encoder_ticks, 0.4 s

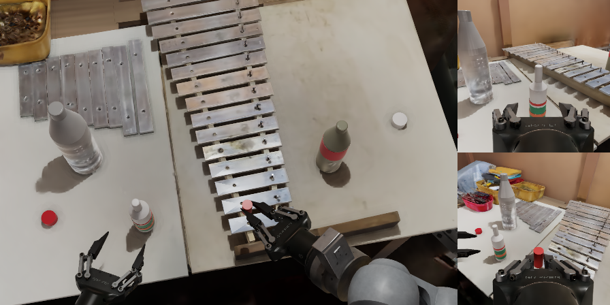R joints -56 43 -13 133 55 -41 28, 425 -29 201, 69 50 -52, 58 -81 0, 17. L joints 103 -58 -35 -117 -23 12 16, 426 202 101, 82 -43 -37, -46 -89 0, 73. Camera 154 48 1153, 37 -6 -93, -16 -99 0
1408,2535,1898,3563,2675,1581,2366,17,3222,1383,1647,720,1789,2189,2227,73

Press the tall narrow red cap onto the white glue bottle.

1503,2621,1766,3536,2707,1576,2486,0,3222,1383,1647,720,1789,2189,2227,72
